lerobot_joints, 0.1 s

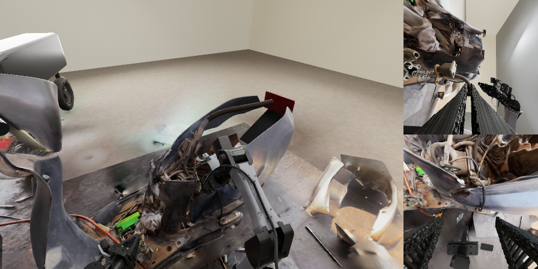R joints -13 77 99 -85 -6 -13, 272 -243 305, 45 0 -89, 1 -100 0, 92. L joints 5 65 14 50 57 -94, 285 79 207, 60 -80 0, 7 5 100, 9. Camera -206 107 920, 72 -44 -54, -52 -85 0
{"right_j1.pos": -13.1, "right_j2.pos": 77.4, "right_j3.pos": 98.9, "right_j4.pos": -85.2, "right_j5.pos": -5.9, "right_j6.pos": -12.6, "right_grip.pos": 98, "left_j1.pos": 5.4, "left_j2.pos": 64.8, "left_j3.pos": 14.5, "left_j4.pos": 49.7, "left_j5.pos": 57.4, "left_j6.pos": -94.3, "left_grip.pos": 9}

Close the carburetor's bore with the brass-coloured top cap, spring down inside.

{"right_j1.pos": -13.1, "right_j2.pos": 77.4, "right_j3.pos": 98.9, "right_j4.pos": -85.2, "right_j5.pos": -5.9, "right_j6.pos": -12.6, "right_grip.pos": 98, "left_j1.pos": 5.8, "left_j2.pos": 67.5, "left_j3.pos": 13.2, "left_j4.pos": 54.0, "left_j5.pos": 57.5, "left_j6.pos": -94.2, "left_grip.pos": 0}
